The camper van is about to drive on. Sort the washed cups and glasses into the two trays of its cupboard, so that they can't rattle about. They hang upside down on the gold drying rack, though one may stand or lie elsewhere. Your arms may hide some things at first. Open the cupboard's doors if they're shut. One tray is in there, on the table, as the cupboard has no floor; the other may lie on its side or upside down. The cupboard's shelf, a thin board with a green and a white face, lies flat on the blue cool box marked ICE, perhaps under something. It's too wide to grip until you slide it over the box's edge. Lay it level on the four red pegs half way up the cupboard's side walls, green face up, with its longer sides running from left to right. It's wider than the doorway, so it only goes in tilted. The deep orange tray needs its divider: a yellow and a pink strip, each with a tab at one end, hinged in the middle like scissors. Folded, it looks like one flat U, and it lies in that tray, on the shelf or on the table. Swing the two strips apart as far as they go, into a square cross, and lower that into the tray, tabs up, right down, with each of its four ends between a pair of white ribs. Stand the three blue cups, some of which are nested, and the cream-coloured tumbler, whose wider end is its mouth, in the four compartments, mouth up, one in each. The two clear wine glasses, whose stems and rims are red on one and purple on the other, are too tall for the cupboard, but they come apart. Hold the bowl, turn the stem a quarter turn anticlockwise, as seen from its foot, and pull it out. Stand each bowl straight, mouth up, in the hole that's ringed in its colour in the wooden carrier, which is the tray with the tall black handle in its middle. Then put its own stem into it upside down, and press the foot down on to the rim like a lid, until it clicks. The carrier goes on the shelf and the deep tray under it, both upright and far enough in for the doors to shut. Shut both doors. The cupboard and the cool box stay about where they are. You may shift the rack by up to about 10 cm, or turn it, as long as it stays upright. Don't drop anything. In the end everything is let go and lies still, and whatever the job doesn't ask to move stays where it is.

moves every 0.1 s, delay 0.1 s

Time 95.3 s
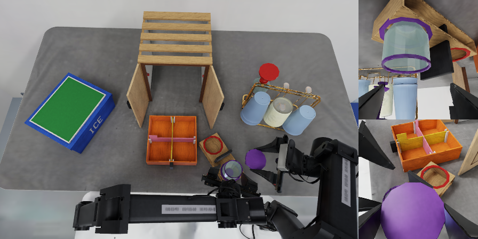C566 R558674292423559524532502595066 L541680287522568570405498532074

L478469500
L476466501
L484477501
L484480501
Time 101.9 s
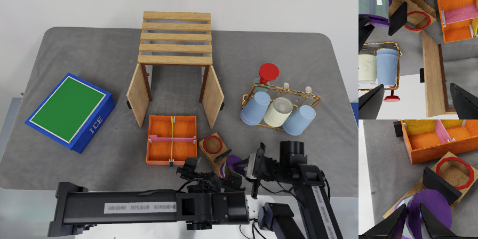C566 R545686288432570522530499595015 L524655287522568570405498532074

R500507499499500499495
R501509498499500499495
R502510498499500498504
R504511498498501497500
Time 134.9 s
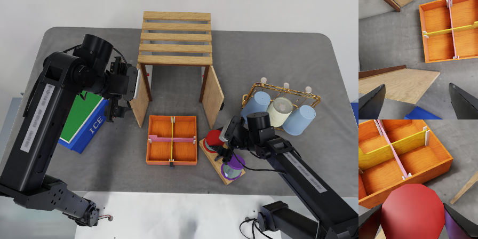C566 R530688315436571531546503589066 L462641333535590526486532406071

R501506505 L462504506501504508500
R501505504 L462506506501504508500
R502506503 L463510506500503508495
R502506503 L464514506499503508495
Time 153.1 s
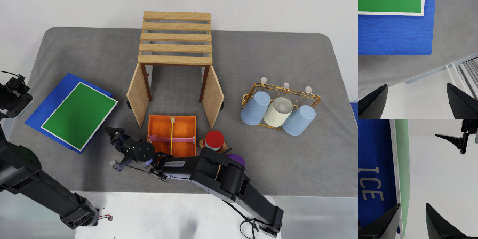C566 R434679323418499557500400499028 L364664334479597511453499412066

R487515513500502499500
R486512514
R485509514
R485506513
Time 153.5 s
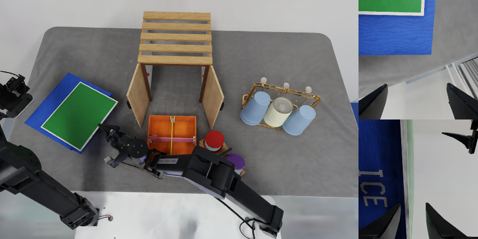C566 R429683327419499559500400498028 L364664334479597511453499412066

R486505512
R488504510
R491504508
R495505504
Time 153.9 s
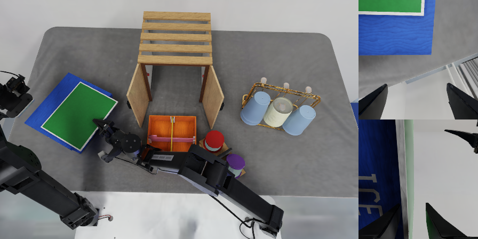C566 R424683331420499560500400498028 L364664334479597511453499412066

R498505501
R499505500499499500472
R499504500500499500472
R500503500500500500486
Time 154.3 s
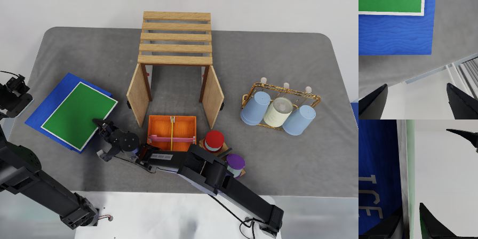C566 R424684332420500560499400499010 L364664334479597511453499412066

R500500500
hold
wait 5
R502494499
R504488497
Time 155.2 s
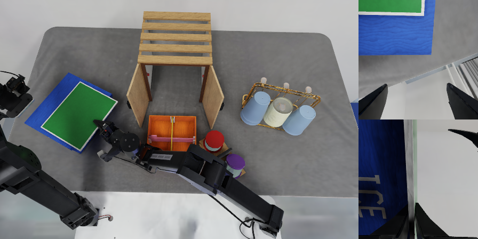C566 R424685332420500559499400499005 L364664334479597511453499412066

R508478490500499501496
R510469484500499503496
R512457474501498507496
R515451468501498510496
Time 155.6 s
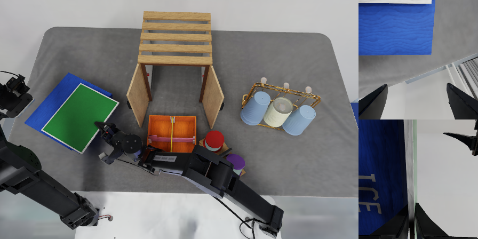C566 R427678326418501558498400499005 L364664334479597511453499412066

R519447464500498512496
R522446464500499513496
R527447467499500514496
R531448470499500514496
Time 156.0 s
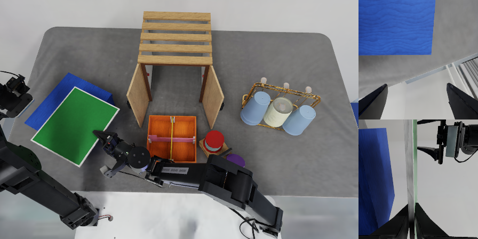C566 R433664313417493556507400499005 L364664334479597511453499412066

R537450475498502514496
R541451479498503515496
R541459486497505514496
R538466492496506512496
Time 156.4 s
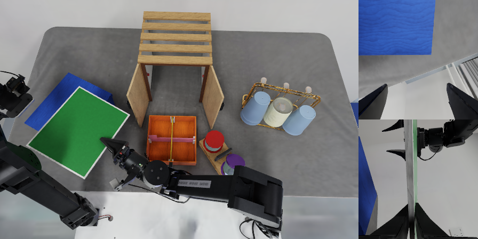C566 R446649303420483557520402499005 L364664334479597511453499412066

R536472495496506510496
R537477498495506510496
R540481502493507511496
R536484503493507510496
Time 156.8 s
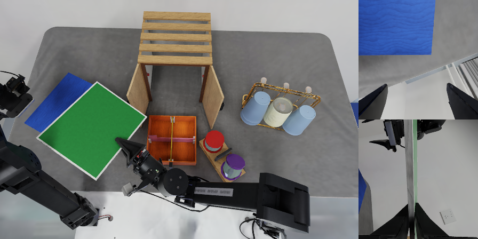C566 R461641300427479565530405502005 L364664334479597511453499412066

R536489507492509510496
R537494509491510510496
R529495508493508508496
R528499510492509509496
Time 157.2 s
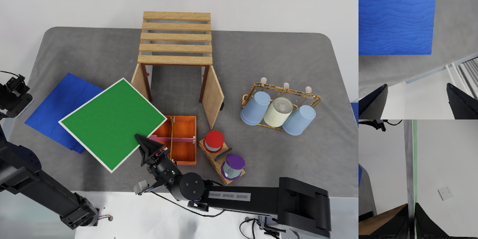C566 R473641303438480576537407506005 L364664334479597511453499412066

R531503512490511509496
R534508515488514509496
R531509516488514509496
R526513514489514508496
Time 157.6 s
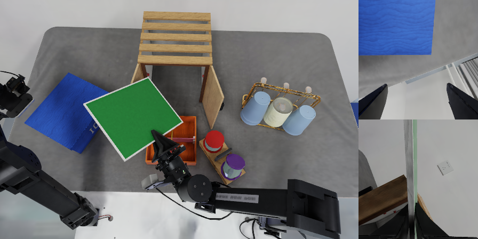C566 R482644307450485585544411510005 L364664334479597511453499412066

R524515514490515508496
R522516513490515508496
R521516513491515508496
R519517512491516508496
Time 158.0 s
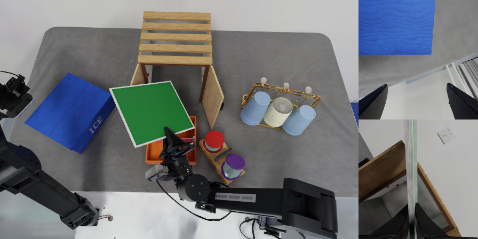C566 R491651311468493594552415511005 L364664334479597511453499412066

R517517512492517507496
R514519511493517507496
R511520511493517506496
R507512507496511504496
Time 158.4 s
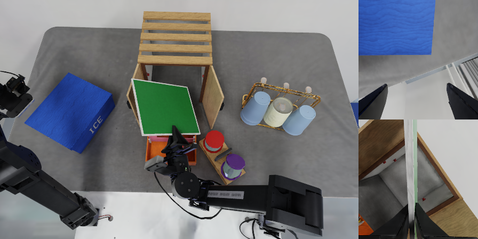C566 R496661316492502600559420506005 L364664334479597511453499412066

R503510505497509504496
R500511505498508504496
R500512505498508503496
R502509505498508503496
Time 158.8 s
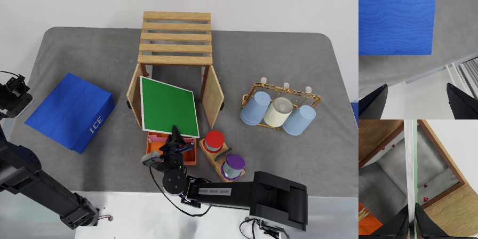C566 R496666318501505600561420503005 L364664334479597511453499412066

R501506504499506503496
R501505503499505502496
R500505502499505502496
R500504503499505502496
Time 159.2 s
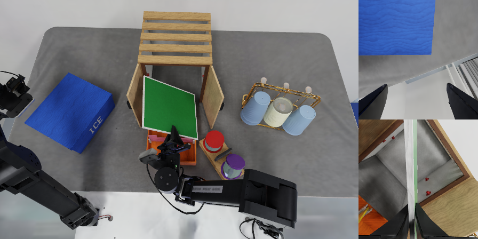C566 R495669319507507600562421501005 L364664334479597511453499412066

R501505503499505502496
R502503502500504502496
R503501501500503502496
R503498500
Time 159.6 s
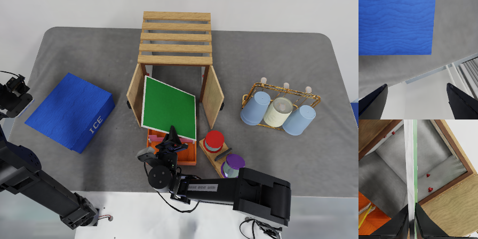C566 R494671320511508599561421499005 L364664334479597511453499412066

R503497500
R503497500
R503496500
R502497500
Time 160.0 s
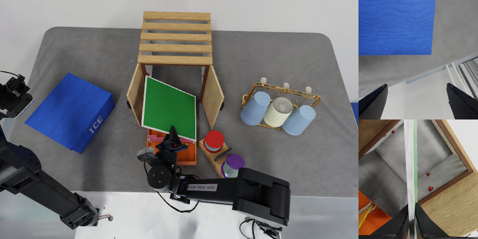C566 R494671320512508599562422499005 L364664334479597511453499412066

R502498500
hold
hold
hold
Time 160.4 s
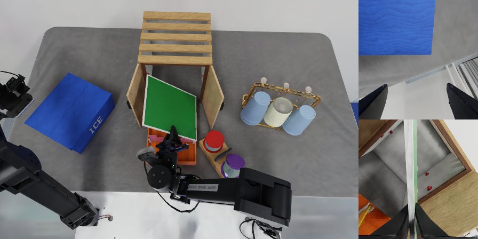C566 R495670320512508599563422498005 L364664334479597511453499412066

hold
R502499505 L512502498501499497500
R503498509499500501496 L524504497501498495500
R502497515 L534506497502496492500
R500498519 L537508496502495491500
R499499518 L534507496501494492500
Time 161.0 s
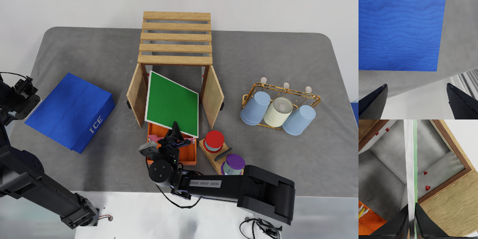C566 R497670324513508599563423498005 L374666332485598511455503411066

R498499520 L535507497501494492500
R496500523 L537508496502494491500
R497500526 L539507496502494490500
R496500517 L525504498502496494500
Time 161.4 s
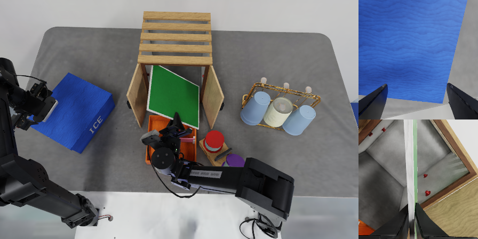C566 R498669334514509599564423498005 L389669329497599512462509408066

R496500517 L525505498501496494493
R496500521 L531506497501495493493
R497500525 L539507496502494490500
R497501516 L525504498502495493500
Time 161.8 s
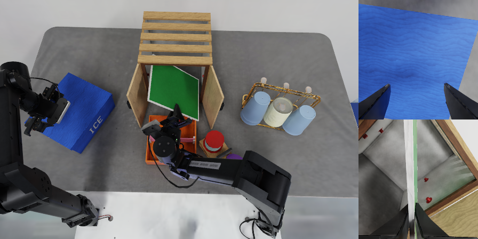C566 R498669342514509599564423498005 L401671327504599512467513407060

R496501516 L525504498502495493495
R496501521 L532506497502495492495
R496500526 L540506496502495490500
R497501517 L526504498501496493500
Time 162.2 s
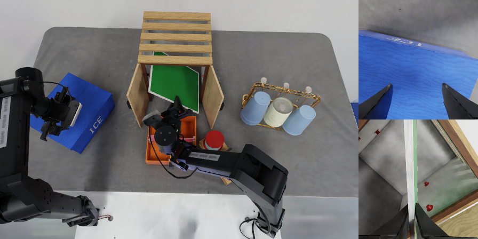C566 R498669348514509599564424498005 L410673326511598514472517405055

R496501516 L525504498501495493495
R495501520 L532506497502495492495
R497501525 L540506496502494490500
R497501516 L526503498502495493500
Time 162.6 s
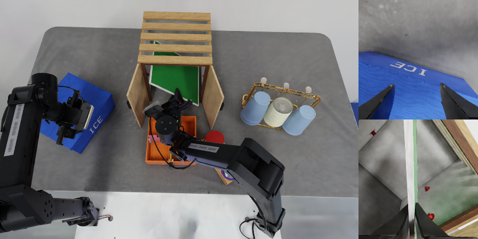C566 R499669357514509599564423498005 L423675323520597516479520404051

R496501516 L525503498501495493495
R495500519 L532505497501495492495
R497500524 L540505495502495489500
R497501516 L526503498502495492500
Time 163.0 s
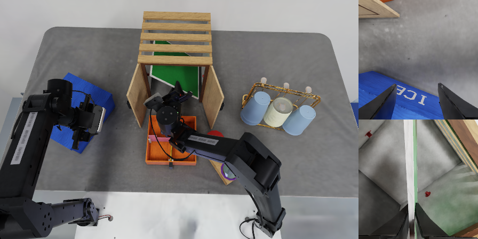C566 R499668364514509599564423498005 L434677321528594518485522404046

R496500514 L526502498502495492494
R495499516 L532504497502495491494
R496499520501498498496 L540504495502495489500
R497500513 L526502499501495492500
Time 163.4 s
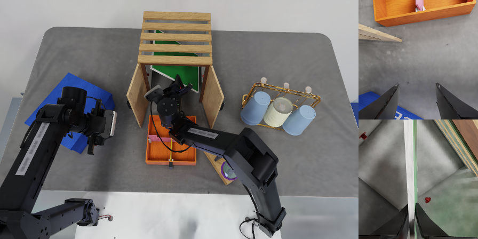C566 R499668370514509599564423498005 L445679318536591520492525403041

R496499510500498497496 L526501499501495491495
R495495510500498496496 L533503496502495490495
R497494513500498495496 L540504494502494488500
R497498508500499496496 L526501499502495491500
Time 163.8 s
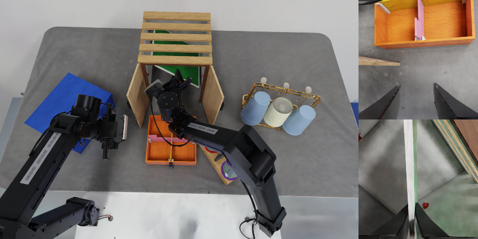C566 R499666374514509599561421499005 L457681316544587523499526403036

R497498505500499495496 L526500499501495490495
R496496504500498493496 L533502496502495489495
R496493504500498491496 L540502494502495487500
R497495503500499494496 L527499500502495490500
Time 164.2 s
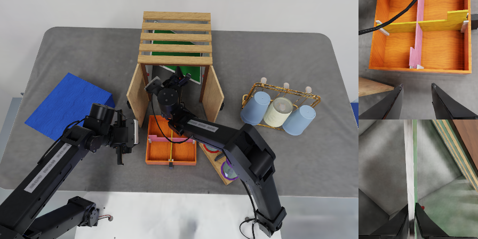C566 R499665376514509599556417499005 L466683313551583525505526404032

R497497502500499493496 L526499501502494490500
R497499502500498491496 L533501497502494488500
R497498501501499490496 L538502496502494487500
R497499501501499493496 L525498501502495491500
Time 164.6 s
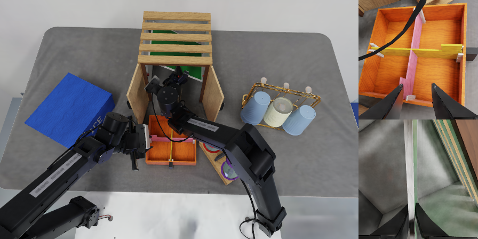C566 R499664376515508599546411500005 L479685310560575528514525404032

R497501501501499493496 L525497501502494490495
R497503501501499492496 L532501498502493487495
R497505501501499491496 L537502496502493485500
R498507500500499489496 L537500498503492484500
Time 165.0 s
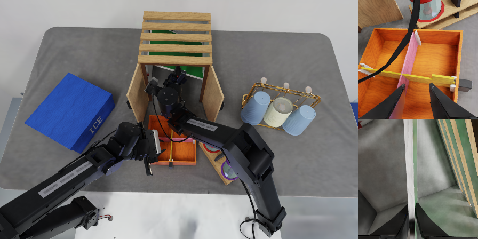C566 R499665376515507599537407501005 L490687307567567532522523405027

R498509500500500489496 L538499498503492483500
R498508500501500490496 L534497498502493484500
R497510500501499489496 L534496497502493483500
R497510500501499488496 L536497495502492481500
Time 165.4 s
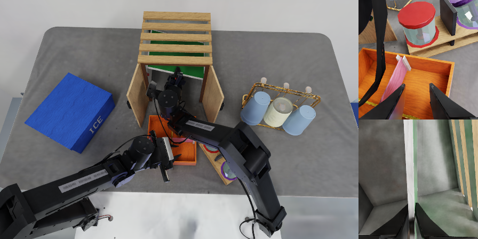C566 R499668376516505599524403501005 L503690304575555537532519407027

R497508501501499490496 L529496497502493484500
R498509501501500490496 L529493497502493482500
R499510500501500490496 L530494494502493481500
R499508500501500491496 L523494495501494484500
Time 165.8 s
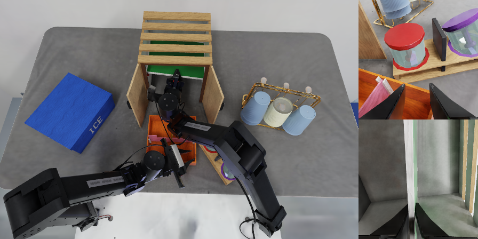C566 R499672376516504599511401502005 L514692299581541541540512409027

R499507500501500493496 L520491497501494484500
R499506500501500495496 L518493497501494486500
R500506500501500495496 L516494496501495487500
R500505500501500496496 L512493498501495489500
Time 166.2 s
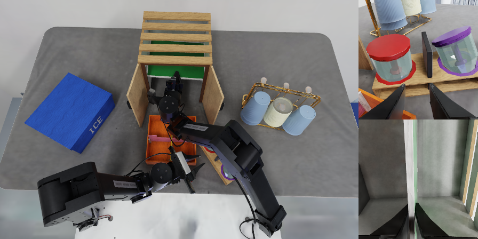C566 R499674376516502599504400502005 L522693296584529545546506411027

R499503500 L507493500501496492500
R499503500 L506494500501497493500
R500503500500500499496 L506495499501497493500
R500504500 L506496498500497493500
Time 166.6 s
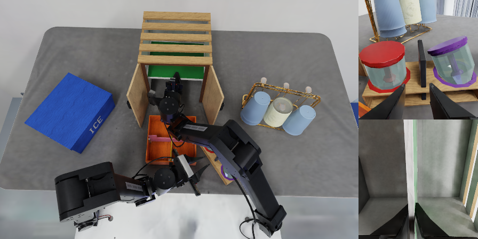C566 R499675376516502599501400502005 L525692295585523548548504412027

R499505500500500498496 L506495499500497493500
R499505501 L506496499500497493500
R499504501 L503496500500498495500
R499503500 L500495501501498497500
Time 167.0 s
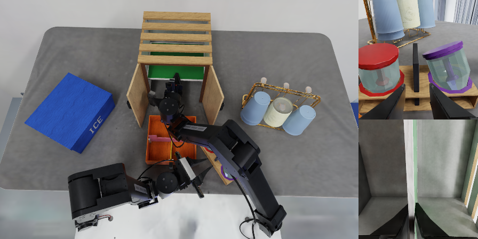C566 R499677376516502599500400503005 L527693294585519549549501413027

R500502500 L499495502501498498500
L499496502
R499502501501500499518 L499496501
R499501501501500499518 L499496501
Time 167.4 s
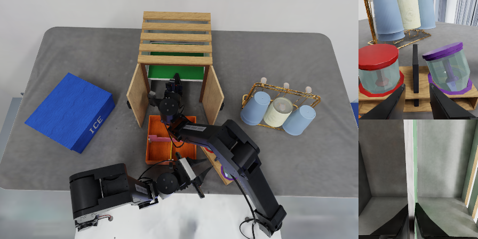C566 R499677376516502599500400502009 L527692294585518550550501414027

R499502500501500500513 L499497501
R499504500
R499504500
R499503500
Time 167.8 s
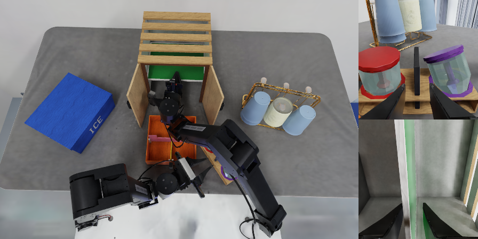C566 R499677376516501599500400501022 L527691295585517550551501414027

hold
hold
hold
hold
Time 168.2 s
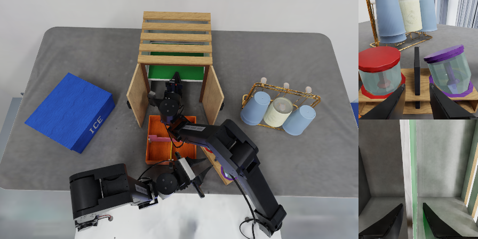C566 R499677376516501599500400501022 L527691295585517550551501414027

hold
R499500495498500500500
R499500490496500500500
R497498483492500501500
R497495479490500503500
R498492475488500503500
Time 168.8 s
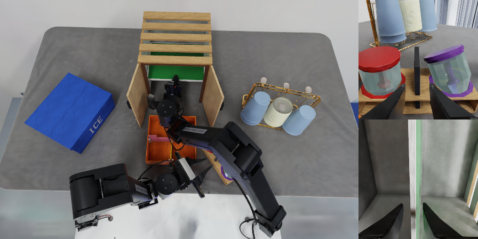C566 R497677371516510598499400510022 L527691295585517550551501414027

R500490473486500503500
R508486471489500503500
R514484470492500502500
R512489479496501502500
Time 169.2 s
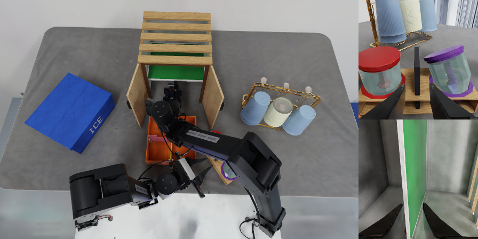C566 R498672362514523596501403523022 L527691295585517550551501414027

R516489480498500502500
R521489477498499501500
R522484475
R522484474499498503500
